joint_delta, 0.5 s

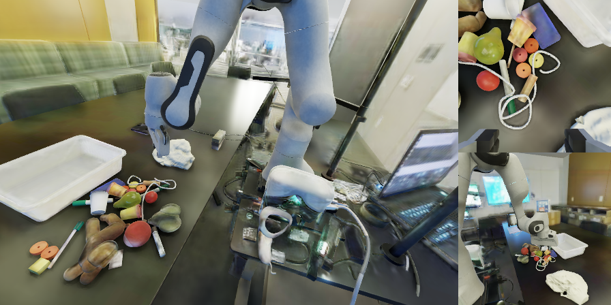R joints 9 22 4 -140 -3 167 14, 485 117 172, 8 4 -100, 72 -69 4, 53. Camera 99 640 587, 16 -83 -54, -95 -28 14

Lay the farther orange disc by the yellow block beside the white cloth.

R610596471619524501650501
